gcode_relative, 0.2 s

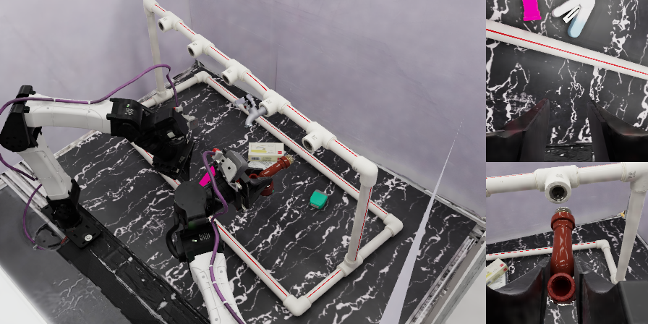R 255 -186 373, 97 -23 12, -22 -97 -9, 23. L 246 82 167, 50 -13 -86, 19 -95 25, 38. Camera -258 -605 1155, 49 45 -75, 67 -74 -1

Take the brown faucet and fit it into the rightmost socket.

T1 G91 G1 X3.7 Y-0.9 Z1.3 A0.2 B0.0 C-0.2 S0.0
T2 G91 G1 X0.0 Y0.0 Z0.0 A0.0 B0.0 C0.0 S37.5
